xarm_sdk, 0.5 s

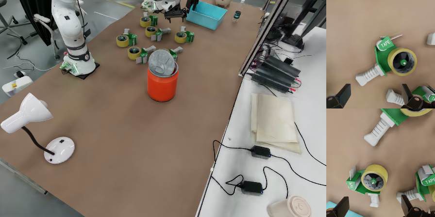R 411 43 203, 6 39 -92, -92 -34 -21, 88. L 441 242 201, -2 -12 -99, -16 -98 12, 88. Camera 850 -1141 863, -22 54 -81, 89 45 6
right.set_servo_cartesian([411.4, 43.2, 203.1, -167.4, 19.4, -65.3])
right.set_gripper_position(848)
left.set_servo_cartesian([441.0, 241.8, 201.2, 172.9, -0.1, -9.5])
left.set_gripper_position(850)

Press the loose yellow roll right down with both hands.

finish()
